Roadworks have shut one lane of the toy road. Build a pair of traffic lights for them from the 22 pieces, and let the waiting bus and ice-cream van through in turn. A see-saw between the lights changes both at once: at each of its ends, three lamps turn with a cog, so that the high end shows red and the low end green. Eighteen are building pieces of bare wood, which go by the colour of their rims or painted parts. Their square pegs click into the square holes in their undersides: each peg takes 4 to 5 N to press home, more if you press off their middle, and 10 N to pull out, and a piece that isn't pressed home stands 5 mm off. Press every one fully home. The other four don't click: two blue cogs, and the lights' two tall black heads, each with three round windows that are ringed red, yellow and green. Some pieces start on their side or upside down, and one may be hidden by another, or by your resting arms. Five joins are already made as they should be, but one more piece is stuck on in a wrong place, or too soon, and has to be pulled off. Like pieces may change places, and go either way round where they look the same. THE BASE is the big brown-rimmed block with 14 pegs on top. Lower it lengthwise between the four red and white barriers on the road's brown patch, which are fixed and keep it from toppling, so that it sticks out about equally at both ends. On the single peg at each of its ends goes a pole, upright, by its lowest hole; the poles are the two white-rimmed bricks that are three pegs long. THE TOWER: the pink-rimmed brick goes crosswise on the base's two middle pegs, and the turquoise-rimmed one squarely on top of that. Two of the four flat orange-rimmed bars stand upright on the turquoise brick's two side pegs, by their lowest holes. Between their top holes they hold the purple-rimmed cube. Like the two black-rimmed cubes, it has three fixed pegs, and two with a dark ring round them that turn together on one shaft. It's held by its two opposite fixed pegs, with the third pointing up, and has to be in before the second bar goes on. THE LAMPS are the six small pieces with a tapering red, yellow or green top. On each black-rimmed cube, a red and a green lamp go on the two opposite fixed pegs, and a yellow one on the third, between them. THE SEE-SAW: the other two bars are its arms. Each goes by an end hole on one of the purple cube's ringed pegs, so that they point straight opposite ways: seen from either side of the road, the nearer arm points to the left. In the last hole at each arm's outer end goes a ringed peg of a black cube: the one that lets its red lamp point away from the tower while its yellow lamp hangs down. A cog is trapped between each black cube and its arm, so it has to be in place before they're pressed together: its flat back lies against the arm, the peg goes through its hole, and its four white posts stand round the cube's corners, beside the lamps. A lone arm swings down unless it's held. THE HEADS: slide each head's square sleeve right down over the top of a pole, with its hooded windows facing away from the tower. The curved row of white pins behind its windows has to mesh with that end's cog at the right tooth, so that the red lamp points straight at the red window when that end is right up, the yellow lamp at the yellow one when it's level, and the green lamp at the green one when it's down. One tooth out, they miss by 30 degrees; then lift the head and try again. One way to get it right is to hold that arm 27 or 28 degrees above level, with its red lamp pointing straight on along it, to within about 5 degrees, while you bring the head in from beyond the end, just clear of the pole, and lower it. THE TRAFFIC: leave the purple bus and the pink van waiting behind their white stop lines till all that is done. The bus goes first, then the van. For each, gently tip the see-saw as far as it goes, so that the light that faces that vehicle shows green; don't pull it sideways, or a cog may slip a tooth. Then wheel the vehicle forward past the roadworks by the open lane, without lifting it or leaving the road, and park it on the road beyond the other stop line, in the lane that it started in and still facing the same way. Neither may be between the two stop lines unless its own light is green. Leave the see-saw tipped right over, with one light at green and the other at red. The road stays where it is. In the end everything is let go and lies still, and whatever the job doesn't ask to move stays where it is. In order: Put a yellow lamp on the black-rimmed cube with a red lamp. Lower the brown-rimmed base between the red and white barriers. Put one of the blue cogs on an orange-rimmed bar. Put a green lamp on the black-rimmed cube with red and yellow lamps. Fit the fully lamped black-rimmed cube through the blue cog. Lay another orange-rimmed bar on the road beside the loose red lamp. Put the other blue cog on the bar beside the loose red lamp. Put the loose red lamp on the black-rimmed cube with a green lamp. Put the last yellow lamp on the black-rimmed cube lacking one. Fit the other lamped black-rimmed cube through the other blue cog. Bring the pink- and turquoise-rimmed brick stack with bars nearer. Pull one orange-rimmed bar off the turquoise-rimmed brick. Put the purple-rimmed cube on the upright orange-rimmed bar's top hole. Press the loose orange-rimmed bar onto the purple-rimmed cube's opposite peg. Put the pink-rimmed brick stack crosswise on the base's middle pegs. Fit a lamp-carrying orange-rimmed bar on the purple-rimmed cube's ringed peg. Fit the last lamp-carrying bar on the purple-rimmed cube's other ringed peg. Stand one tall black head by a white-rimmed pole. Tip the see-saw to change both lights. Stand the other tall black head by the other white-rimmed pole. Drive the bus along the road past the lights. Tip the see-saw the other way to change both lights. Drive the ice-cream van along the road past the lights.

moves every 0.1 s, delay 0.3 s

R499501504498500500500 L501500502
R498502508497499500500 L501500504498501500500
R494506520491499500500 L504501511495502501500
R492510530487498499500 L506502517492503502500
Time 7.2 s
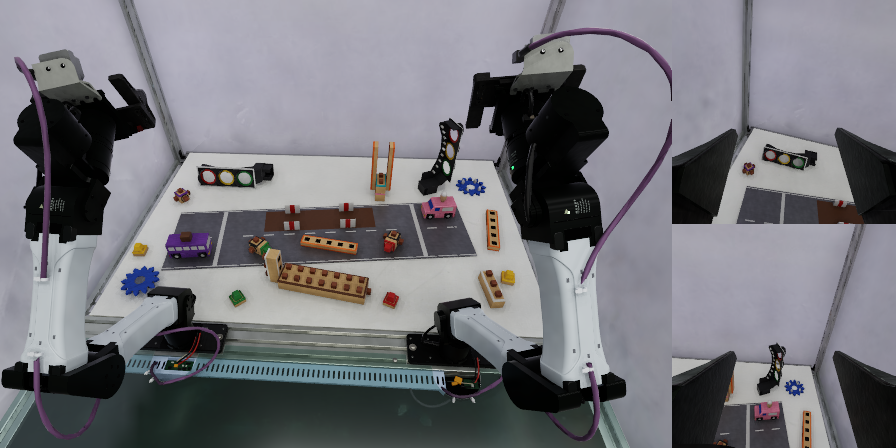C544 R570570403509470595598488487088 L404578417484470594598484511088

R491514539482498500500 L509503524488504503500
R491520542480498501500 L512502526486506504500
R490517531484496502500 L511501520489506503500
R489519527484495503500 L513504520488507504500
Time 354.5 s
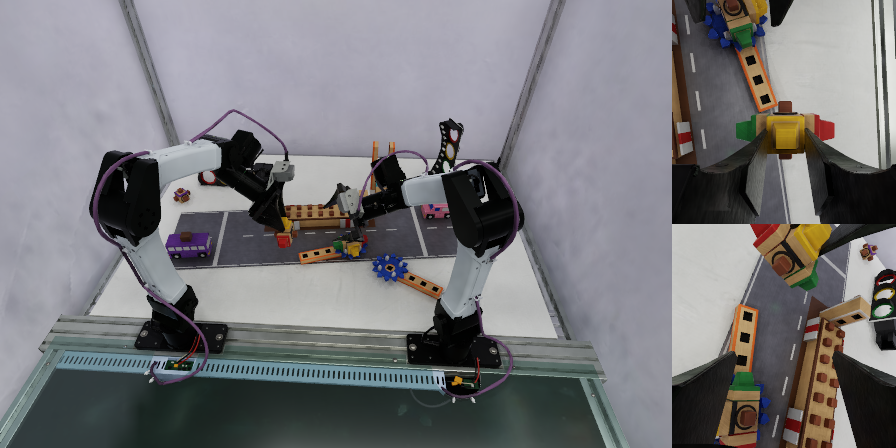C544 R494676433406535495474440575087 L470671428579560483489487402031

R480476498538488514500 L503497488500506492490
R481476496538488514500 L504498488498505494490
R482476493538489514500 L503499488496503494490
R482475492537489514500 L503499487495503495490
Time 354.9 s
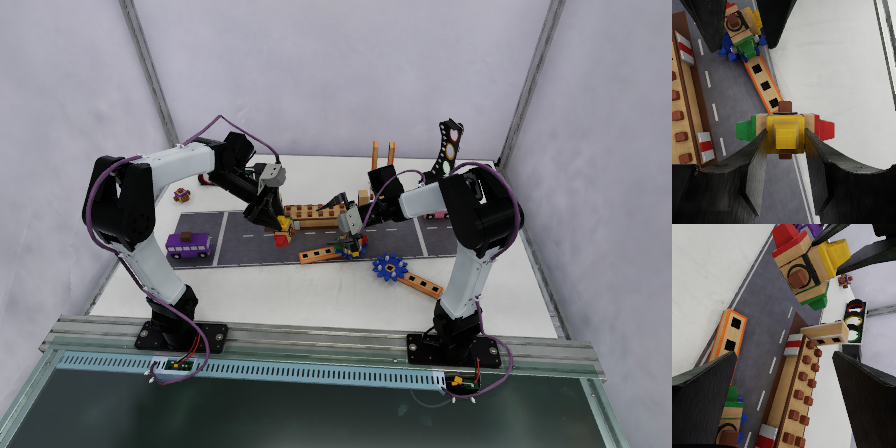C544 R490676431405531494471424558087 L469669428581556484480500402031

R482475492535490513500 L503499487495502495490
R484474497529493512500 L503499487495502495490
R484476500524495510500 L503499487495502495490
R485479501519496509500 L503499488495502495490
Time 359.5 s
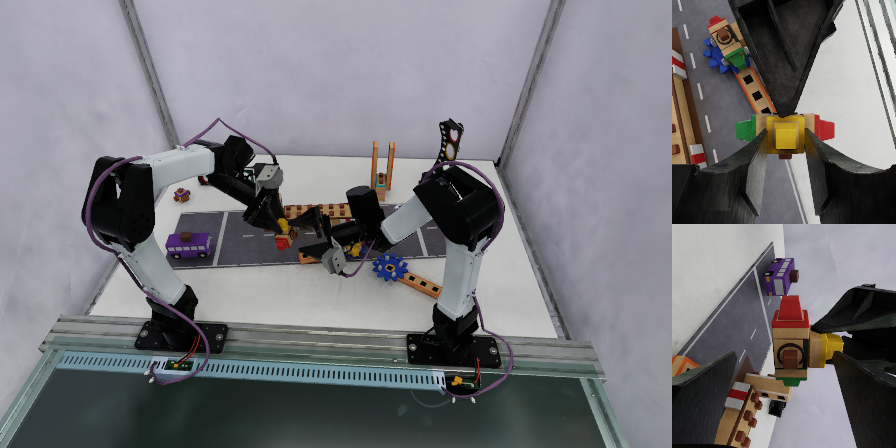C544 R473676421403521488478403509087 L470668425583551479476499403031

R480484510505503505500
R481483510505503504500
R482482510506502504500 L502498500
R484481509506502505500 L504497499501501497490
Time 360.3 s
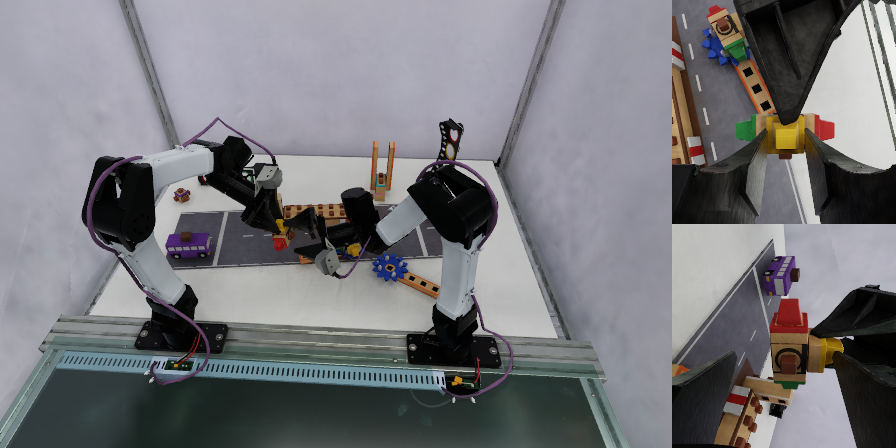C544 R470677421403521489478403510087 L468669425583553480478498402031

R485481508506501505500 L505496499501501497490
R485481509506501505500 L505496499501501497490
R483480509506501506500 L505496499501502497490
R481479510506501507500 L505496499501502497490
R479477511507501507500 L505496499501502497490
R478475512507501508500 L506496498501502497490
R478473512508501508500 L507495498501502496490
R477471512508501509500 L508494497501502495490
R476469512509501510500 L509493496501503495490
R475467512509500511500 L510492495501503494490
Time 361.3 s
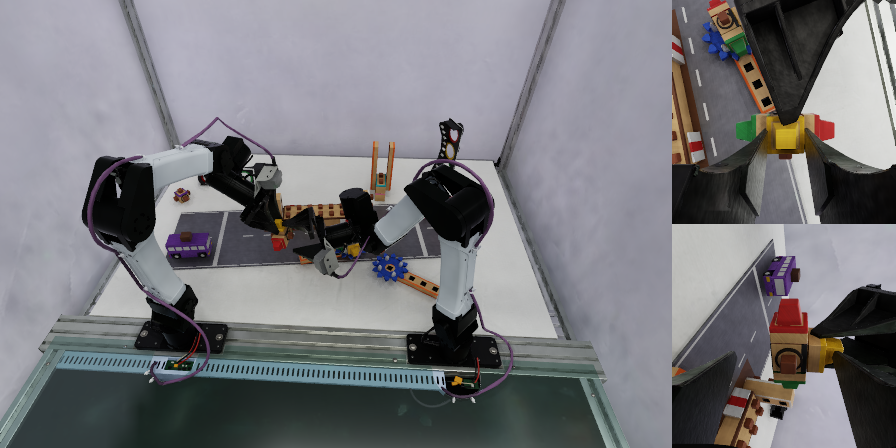C544 R469677422403521489478403510087 L468670426582554481479498402031

R474466512510500511500 L511492495501504494490
R474464512511500511500 L512491494501504493490
R475463511511501511500 L514490493500505492490
R477462510511501511500 L515489492500505492490
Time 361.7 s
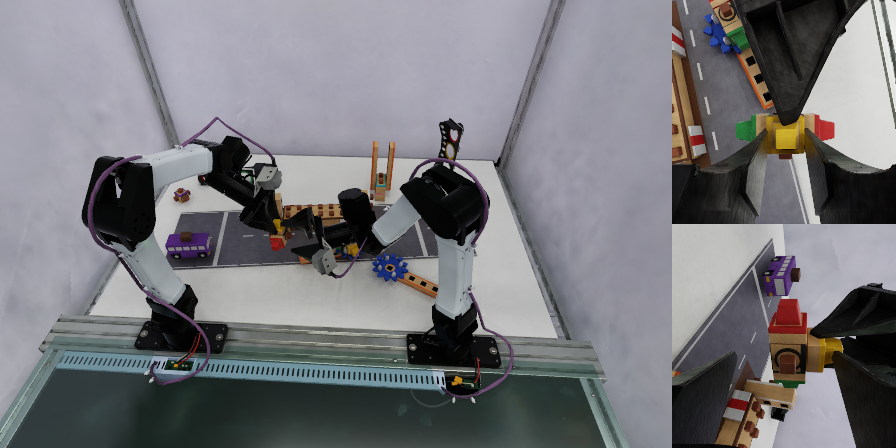C544 R468678423403520489479403511086 L466671427581556483481498402031

R480465508510500510500 L516489491500505491490
R482468507509500509500 L516489491500505491490
R484470506509499509500 L516489491500505491490
R485473505508500508500 L516489491500505491490
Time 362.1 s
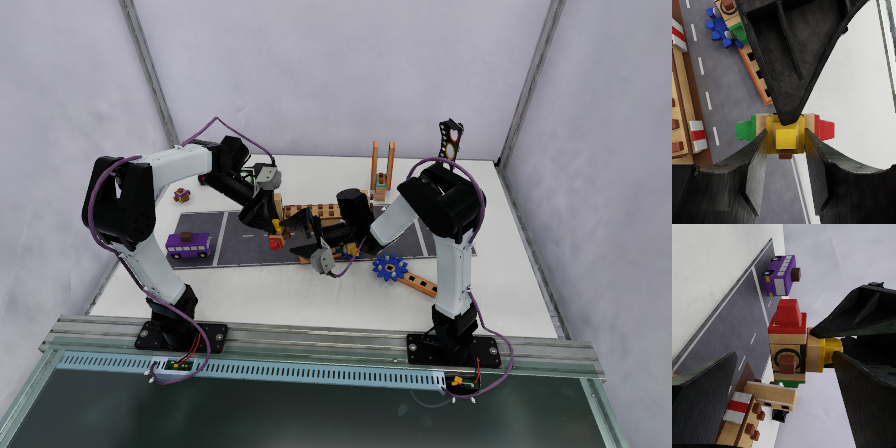C544 R467678423403520489479403512086 L466671427580557484481498402031

R487475504508499507500 L516489491500505491490
R489477503507499507500 L516489491500505491490
R490478503507499506500 L516489491500505491490
R490478503507499506500 L516489491500505491490
R490478503507499506500 L516489491500505491490
R490478503507499506500 L516489491500505491490
R490478503507499506500 L516489491500505491490
R490478503507499506500 L516489491500505491490
R490478503507499506500 L516489491500505491490
R490478503507499506500 L516489491500505491490
R490478503507499506500 L516489491500505491490
R487477504507499507500 L516489491500505491490
R485476505508498509500 L516489491500505491490
R484475506509498510500 L516489491500505491490
R482474507510497511500 L516489491500505491490
R480472508510497512500 L516488491500505491490
R479470508511497512500 L517488491500505490490
R477468509511497512500 L517487490499506490490
R476466509511497513500 L518486490499506489490
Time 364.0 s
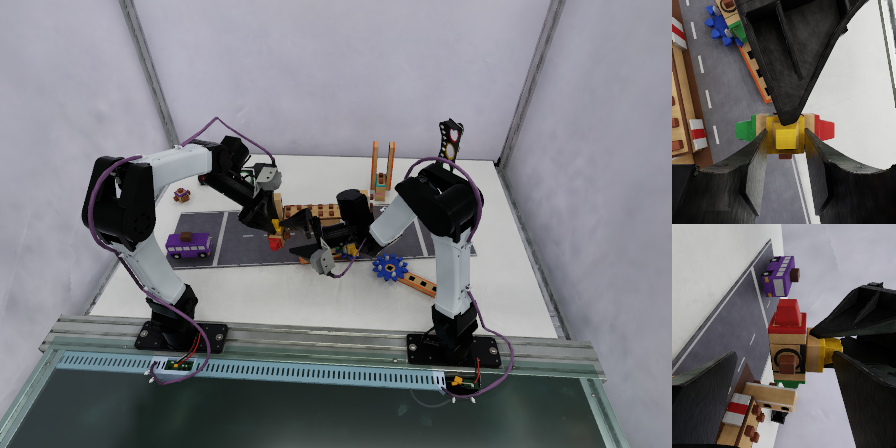C544 R467679424402518488480403511086 L465672427580558484482498402031

R475464510512497514500 L519486490499506489490
R475462511512498514500 L520485490500506489490
R476461511512498513500 L521484490500507488490
R478460510512499512500 L522483489500507487490
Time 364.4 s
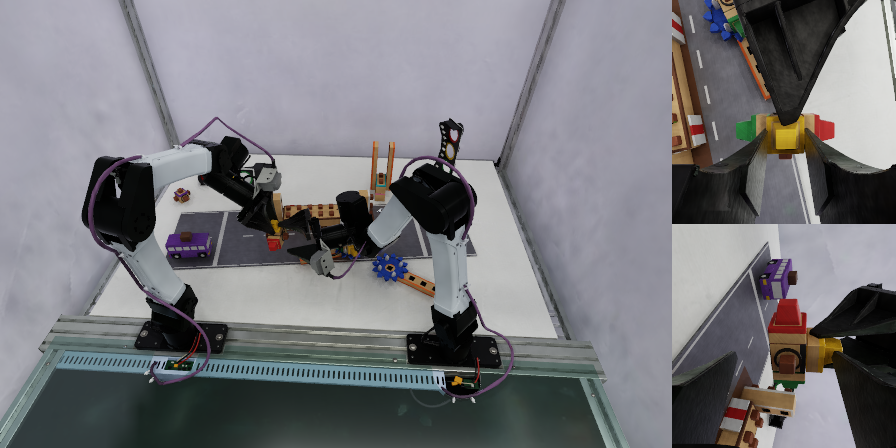C544 R466680424402517487482402510086 L464672428579559485482498402031

R480464509511499511500 L523483489499507486490
R482467509510500510500 L524482488499507486490
R483469508509500509500 L524482488499507486490
R485472508508500508500 L524482488500507486490
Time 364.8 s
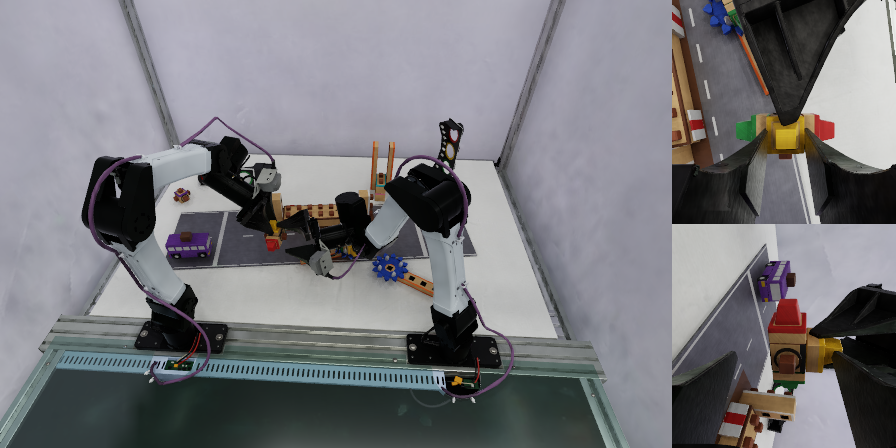C544 R465680424402515486484402509086 L464673428578561485483498401031

R486475507507500507500 L524482488499507486490
R487477507506500506500 L524482489499507486490
R488478507506500506500 L524482489499507486490
R487478507506500506500 L524482488499507486490
R487478507506500506500 L524482489500507486490
R487478507506500506500 L524482488499507486490
R487478507506500506500 L524482489500507486490
R487478507506500506500 L524482488499507486490
R487478507506500506500 L524482489499507486490
R487478507506500506500 L524483489499507486490
R487478507506500506500 L524482488499507486490
R485477508507500507500 L524482488500507486490
R484476509507500508500 L524483489499507486490
R482474509508499509500 L524483488499507486490
R480473510508499510500 L524482489500507486490
R478471511509499511500 L524482489500507486490
R476470512509500511500 L524482488499507486490
R475468512510500512500 L524482488499507486490
R474466512510500512500 L525481488499508485490
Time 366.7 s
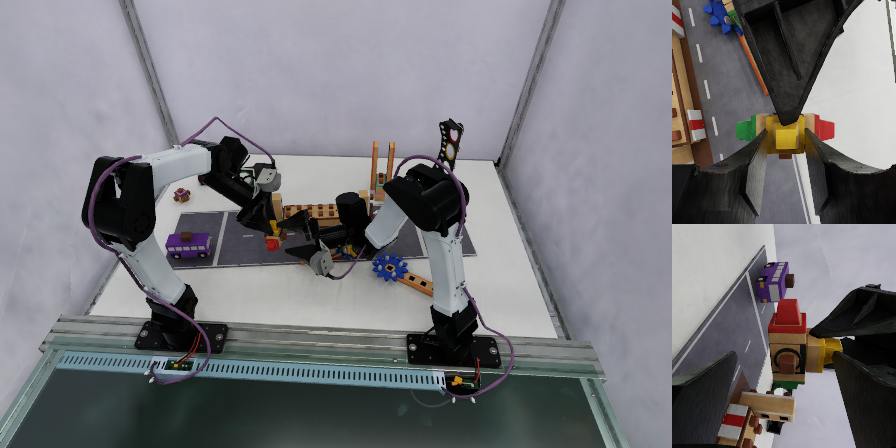C544 R465680424402513485485401509086 L463673428578561486483498401031

R473464512510500513500 L526481487499508485490
R473462512511501513500 L527480486499508484490
R474462511510501512500 L528480486499509484490
R476462511510501512500 L529479485499509483490
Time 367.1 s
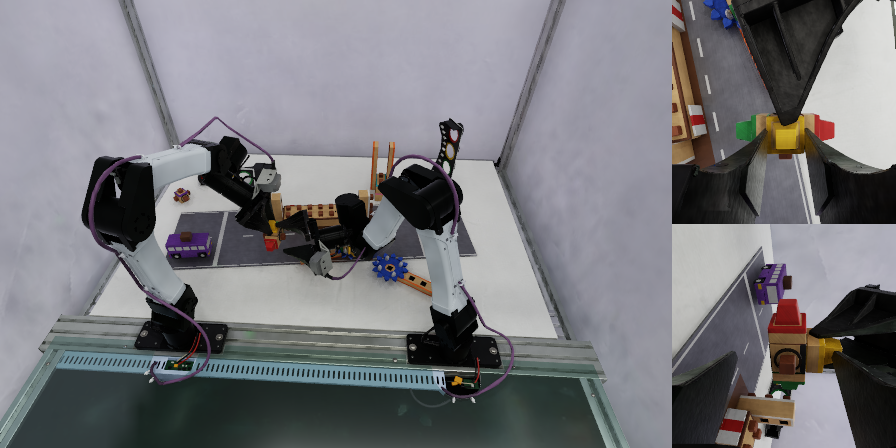C544 R464681425402511483488401508086 L462674429577563487484498401031

R478465509509501510500 L529479485498509483490
R480468508508501509500 L530479485498509483490
R482470507508502508500 L530479485498509483490
R483473506507501507500 L530479485498509483490
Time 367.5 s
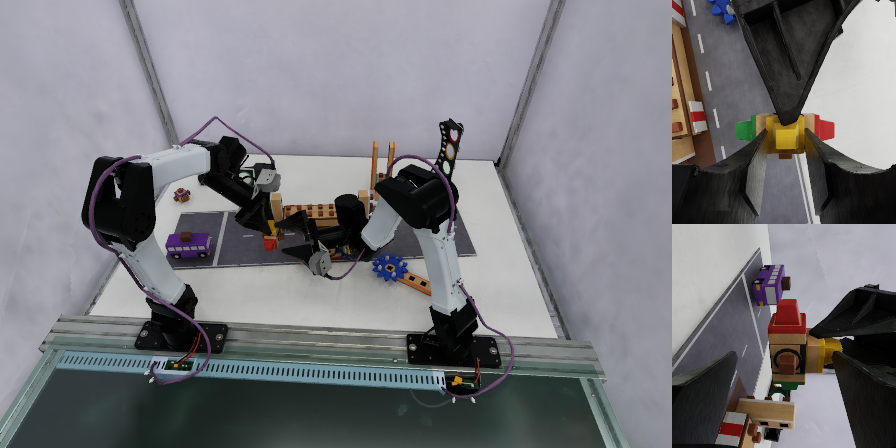C544 R463681425402509483489401508086 L462674429576563487485498401031

R485476506506501506500 L530479485499509483490
R486478505505501506500 L530479485499509483490
R487480504505501505500 L530479485499509483490
R487480504505501505500 L530479485499509483490
R487480504505501505500 L530479485498509483490
R487480504505501505500 L530479485499509483490
R487480504505501505500 L530479485499509483490
R487480504505501505500 L530479485499509483490
R487480504505501505500 L530479485499509483490
R487480504505501505500 L530479485499509483490
R487480504505501505500 L530479485498509483490
R490485503504501504500 L524483487499508486490
R493490502502501502500 L519486490499506489490
R497495501501500501500 L514490493499505492490
R500500500500500500500 L509494495500503495490
R503500501 L504497498500501498490
R506499502 L500500501500500501490
R505499502 L500500501
R506497502
R506493505
R505489507504500503500
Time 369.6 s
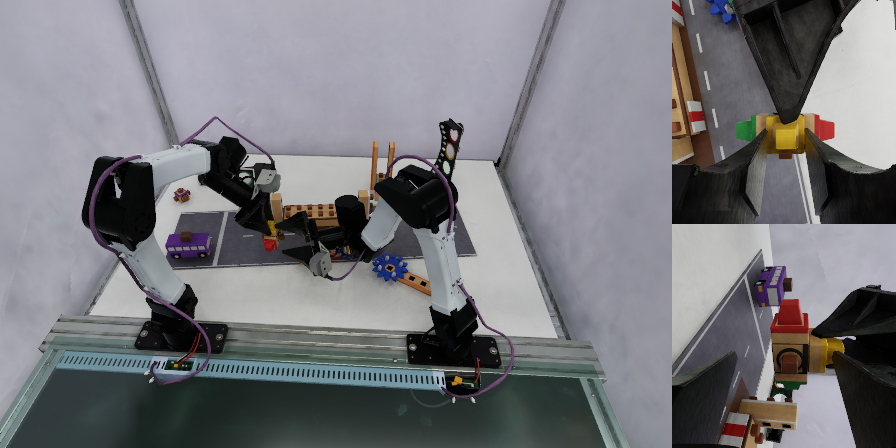C544 R463682425402510482489401508086 L462674429576563487485498401031

R503485509505501505500
R502485508505501505500
R500483509506501506500
R499481509507500507500
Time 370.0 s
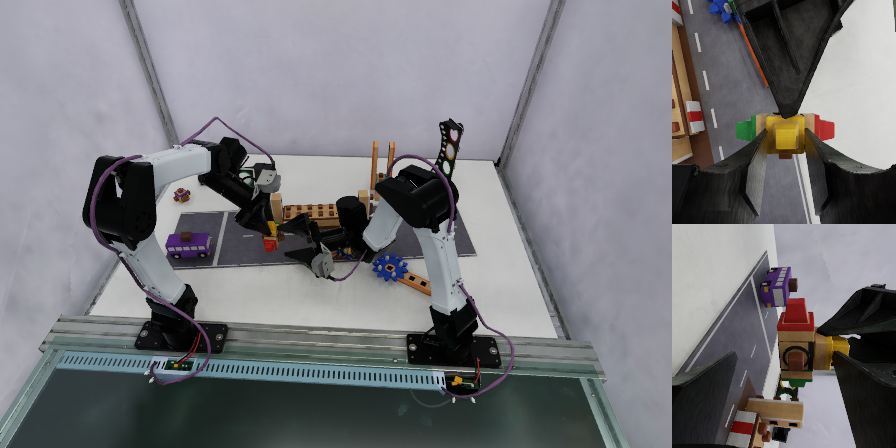C544 R464683425402511481487401510086 L462675429576564487485497401031

R499480510507500507500
R498480511507500508500
R498479513507501508500 L500498501
R497480512507501508500 L499499501
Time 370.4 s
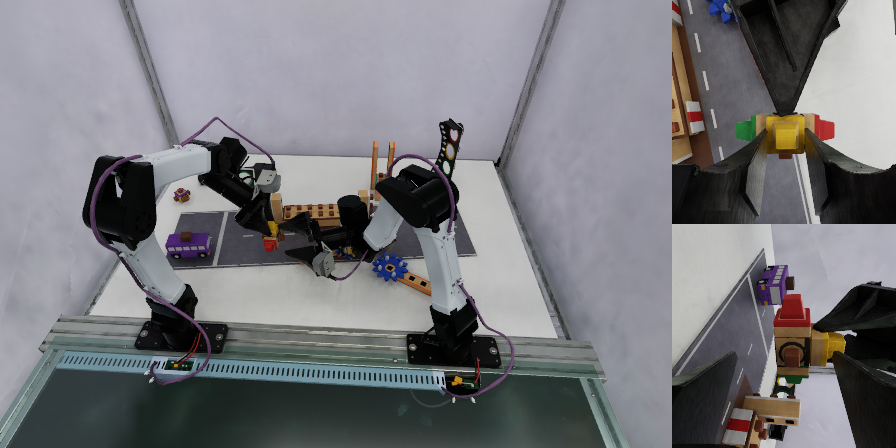C544 R465683425402510482488401509086 L462675429576564486485497401031

R497483512506501507500
R497485511505501506500
R497486510505501505500
R497486510505501505500
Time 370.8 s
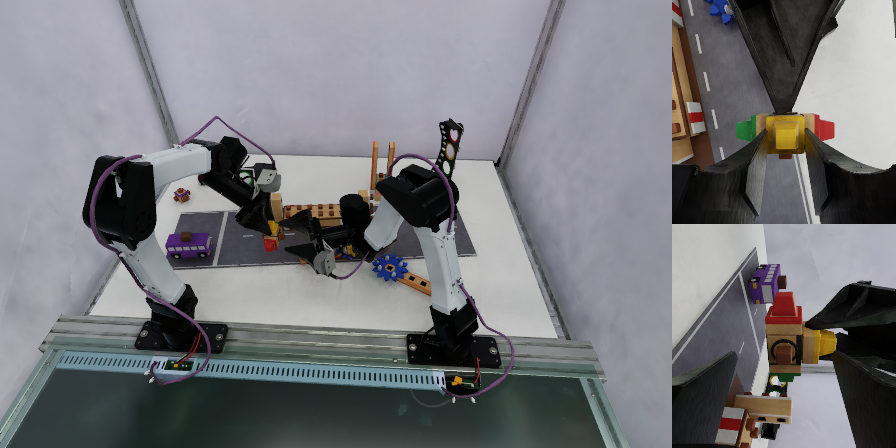C544 R465681426402507482491401507086 L462674429576564486484497401031

R497486510505501505500
R497486510505501505500
R497486510504501505500
R497487510504501504500
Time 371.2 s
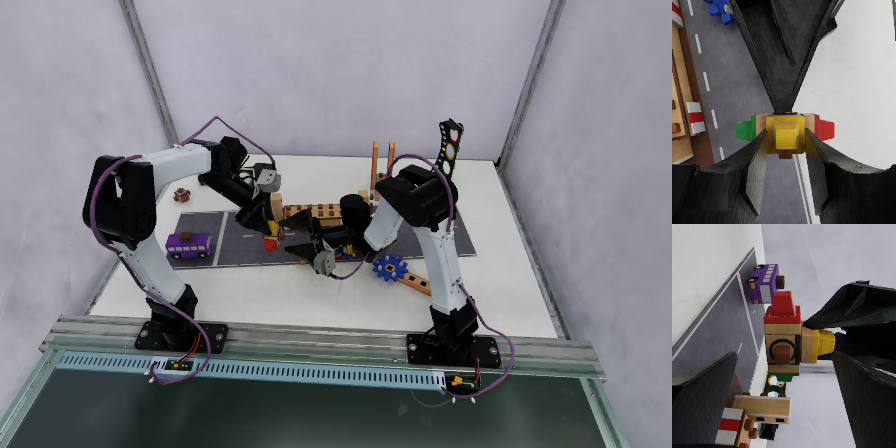C544 R465680426402506482492400506086 L462674429576564486484497401031

R497487510504501504500
R497487510504501504500
R497488510504501504500
R497488510504501504500
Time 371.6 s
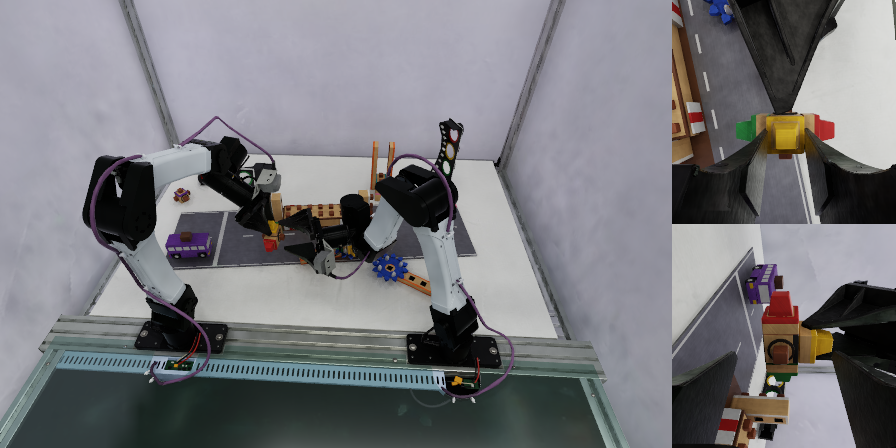C544 R465680426402506482493400506086 L462674429576564486484497401031

R497488510504501504500
R497488510504501504500
R497488510504501504500
R498489509504501504500
R499492506503501503500
R499496503
R499498501
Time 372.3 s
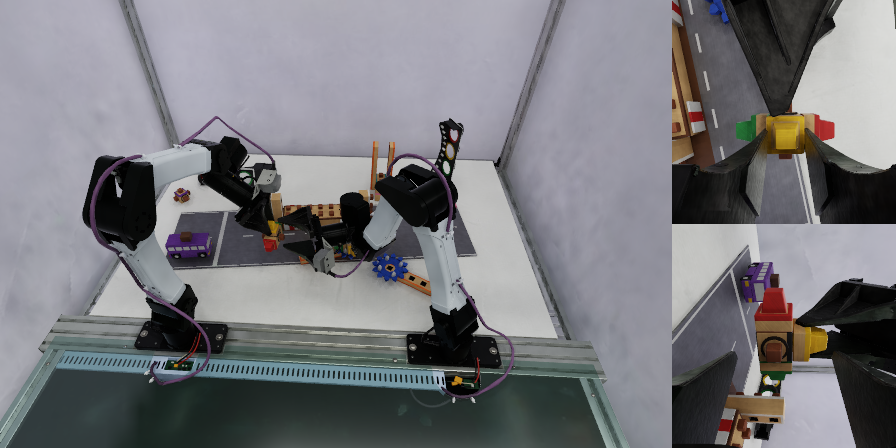C544 R465678428402505482495400504086 L462674429576564486484498401031

hold
hold
hold
hold
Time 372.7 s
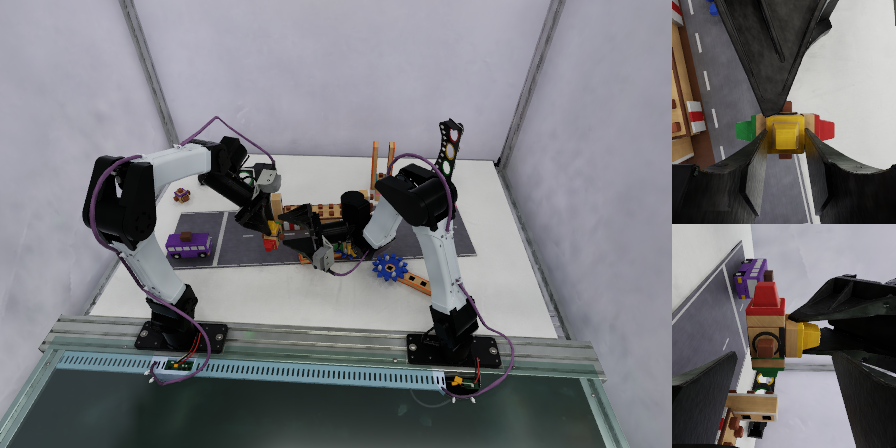C544 R465677428402503483496400503086 L462674429576564487484498401031

R497499500
R495499500
R493500499
R492500499
R492501499
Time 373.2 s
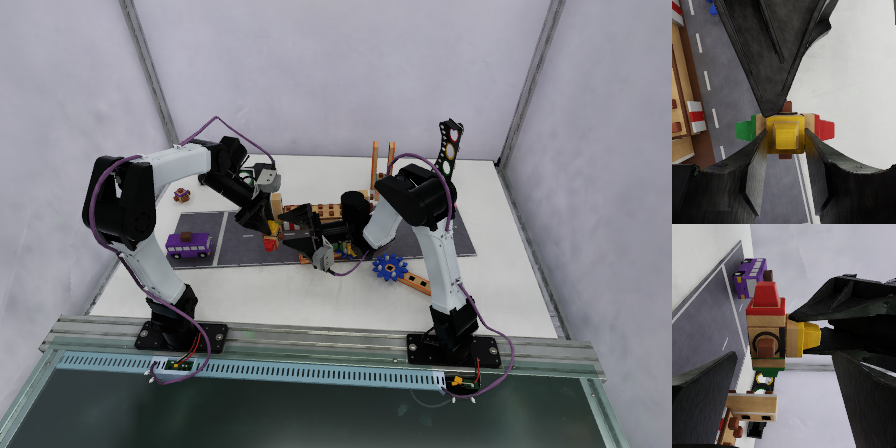C544 R464677429402503483496400502086 L462674429576564487484498401031

R490501497
R489501496
R489501497
R489501498
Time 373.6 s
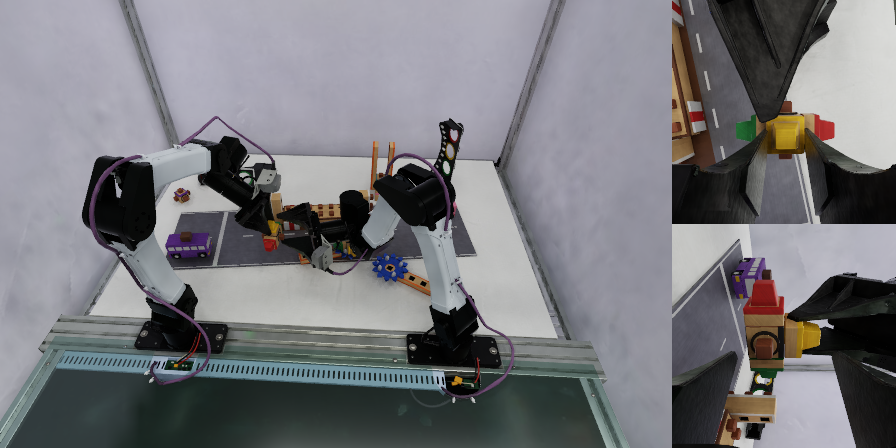C544 R464677429402503483497400502086 L462674429576564487484498401031

R489501498
R489502498499502500500
R489502498
R492502499
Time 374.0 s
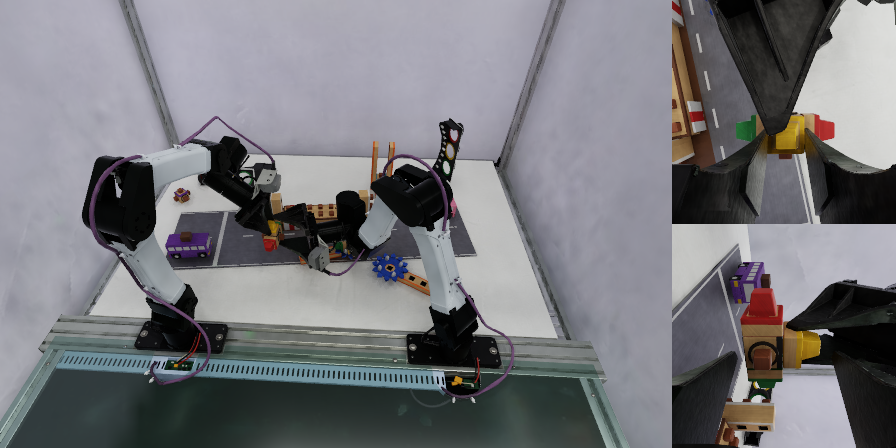C544 R461677428402502481497400502086 L462674429576564487484498401031

R494500500
R495499500
R496499500
R496499499
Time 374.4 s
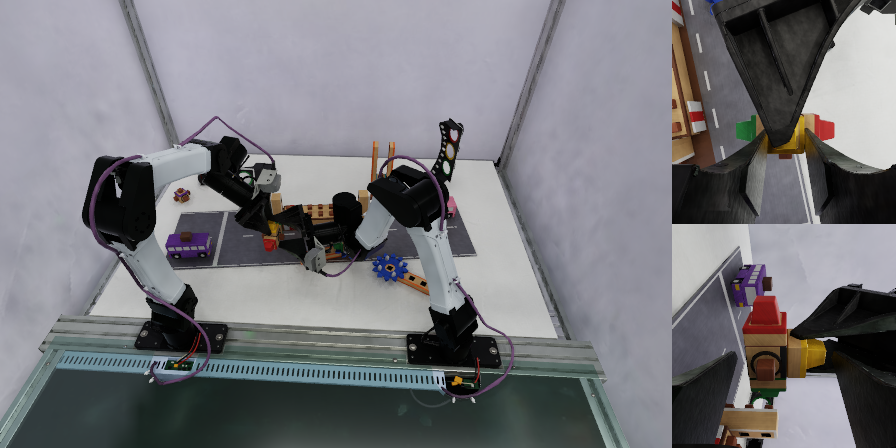C544 R459677428402502481497400503086 L462674429576564487484498401031

R496500499
R496500499
R496500499
R496500499
R496500499
R496500499
R498500500
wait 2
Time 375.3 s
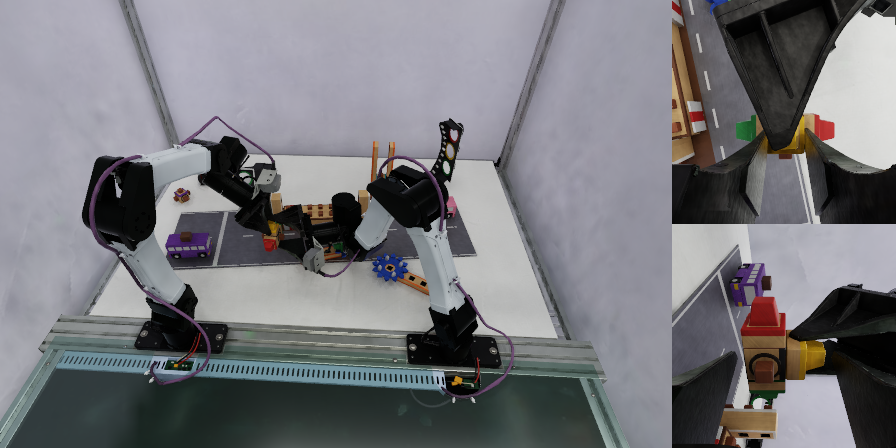C544 R459677428402502482497400503086 L462674429576564487484498401031

hold
hold
hold
R500500500500500500460
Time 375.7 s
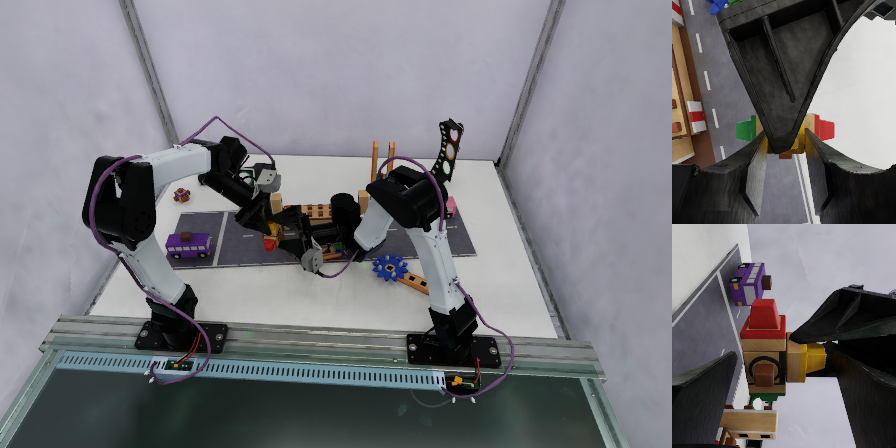C544 R458677428401502483497400503086 L462674429576564487484498401031

R500500500500500500460
R500500500500500500460
R501501500499500500460
R501501500499500500460
R500501500499500500460
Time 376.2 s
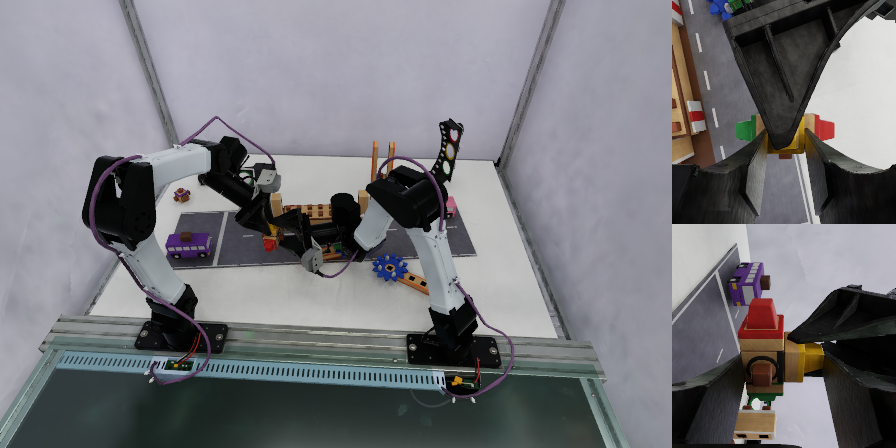C544 R458677428401502483498400502063 L462674429576564487484498401031

hold
hold
hold
hold
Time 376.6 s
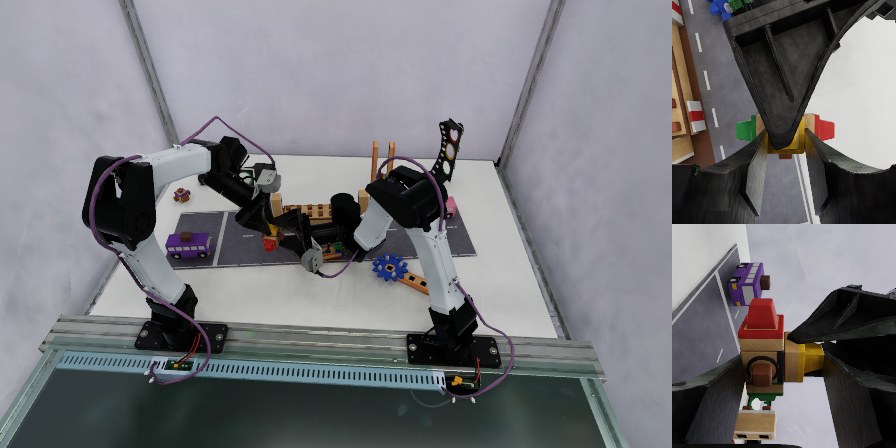C544 R458677428401502483498400502063 L462674429576564487484498401031

L501500500500500500518
L501500500500500500518
L501500501500500500517
hold
R501498500
R501498500
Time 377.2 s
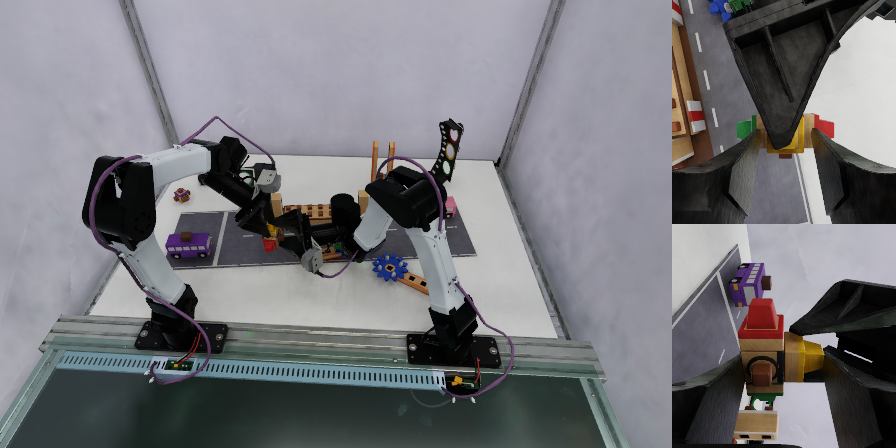C544 R458677428401502483497400503063 L462674429576564487484498401045

R501498500
R501498500 L498497501
R501498500 L495495502
L488489503
L482482504
L479474506502500500540
L479471504502500500540
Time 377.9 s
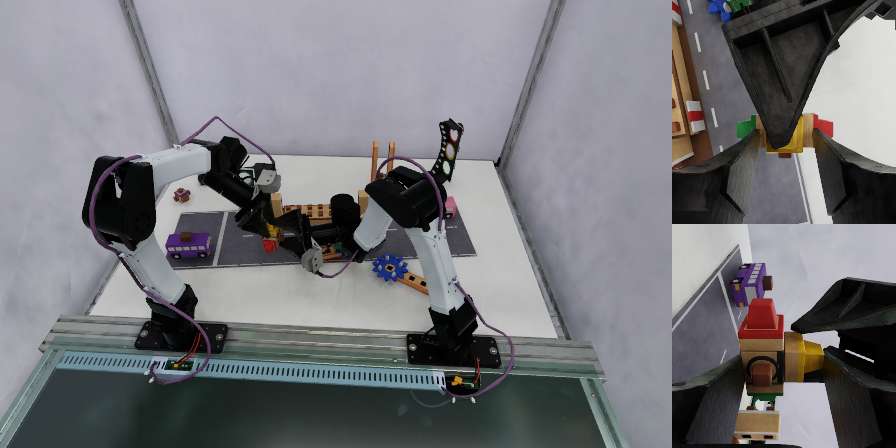C544 R458678428401502483497400504063 L461674429575564486484498401047

R499495502501501499490 L485465497506502500529
R498492505 L490458493509503500500
R498492505 L494466492508502500500
R496483511498503498490 L497462491511502500500
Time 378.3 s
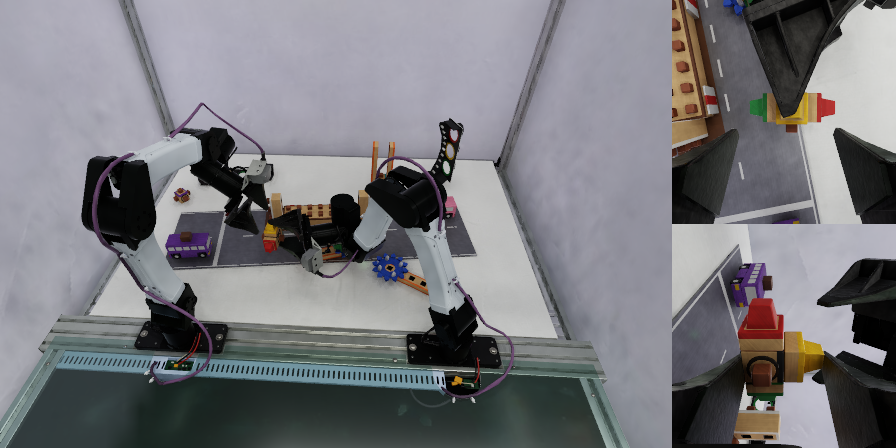C544 R458678428401502483497400504063 L456668431575565490485501401086

R496476517496504498490 L499463489512503501500
R495473520495505497490 L500463489513503502500
R498473524492507496490 L501458486517504503500
R502479526488509493490 L502458483518504504500
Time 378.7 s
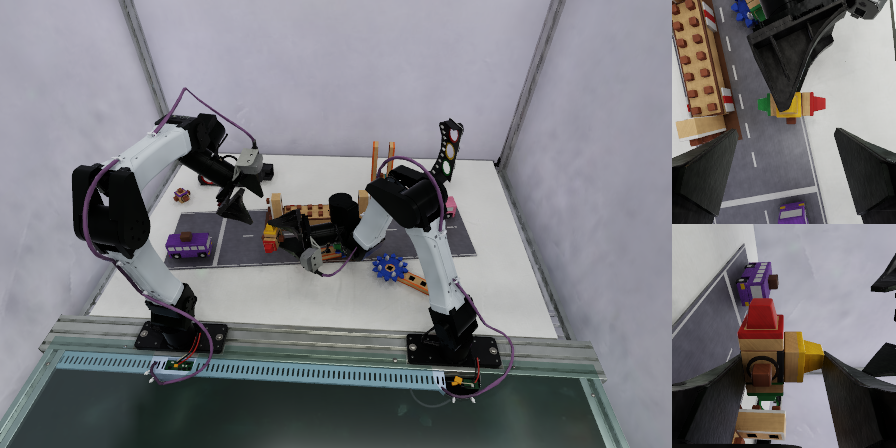C544 R457678429401505484494400507063 L455657429576564494483511402087

R505484526485510492490 L501462483516503504500
R509486527484511491490 L501463483517503504500
R511487525482512491490 L500464482516502505500
R512490522483511492490 L500469484515501505500
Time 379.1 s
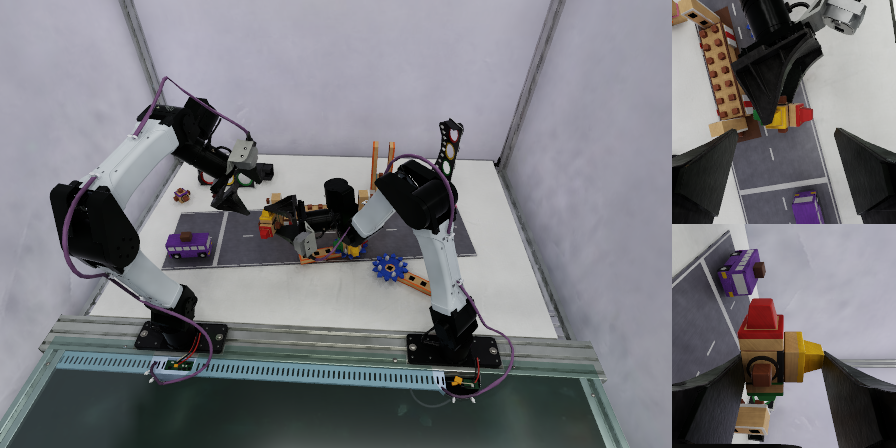C544 R456672433401506487492401510063 L456646425577564500479525405087

R514491520483512492490 L500467482516501504500
R516491519482512492490 L499466482517500504500
R515491516484511493490 L499470485515499503500
R518489515484512493490 L500467486517499502500
